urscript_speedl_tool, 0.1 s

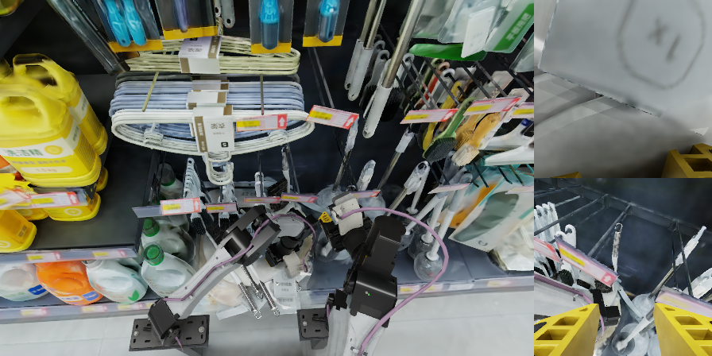R 166 660 363, -26 36 90, 90 -24 36, 43. L 38 1114 413, -28 95 -12, -79 -30 -54, 39. Camera 1245, 0 82 57, 100 0 0

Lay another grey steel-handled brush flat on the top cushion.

speedl(in_tool([0.000, 0.000, 0.000, 0.00, 0.00, 0.00]), a=5) # right
rq_move(137) # right
speedl(in_tool([-0.043, -0.042, 0.023, 0.02, -0.49, -0.37]), a=5) # left
rq_move(149) # left
